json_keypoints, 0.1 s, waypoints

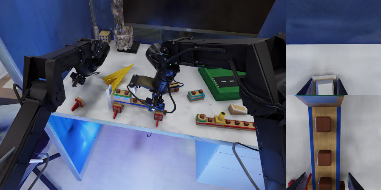R 386 -41 48, 5 23 -97, 97 -23 0, 53. L 564 292 22, 28 66 -69, 95 -26 14, 31. Camera -57 8 536, 71 -2 -71, 0 -100 3
{"right": {"points": [379.4, -68.1, 164.8, 350.3, -32.4, 48.1, 421.2, -48.8, 48.1]}, "left": {"points": [530.0, 213.0, 105.1, 588.5, 285.7, 25.4, 539.5, 299.1, 18.2]}}

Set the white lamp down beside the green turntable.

{"right": {"points": [380.2, -86.0, 199.1, 350.5, -49.4, 82.7, 422.3, -66.2, 82.5]}, "left": {"points": [531.3, 199.7, 141.6, 574.4, 275.7, 58.8, 555.3, 280.9, 55.9]}}
